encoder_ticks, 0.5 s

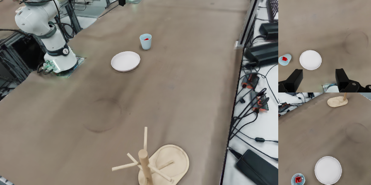R joints 4 5 -4 -84 1 80 11, 535 7 456, -16 2 -99, -18 -98 1, 64. Camera 892 -604 737, -35 56 -75, 90 41 -12
2090,2106,2007,1093,2062,2960,2179,64

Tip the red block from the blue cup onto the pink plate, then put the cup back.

2093,2131,2009,1019,2102,3013,2254,64
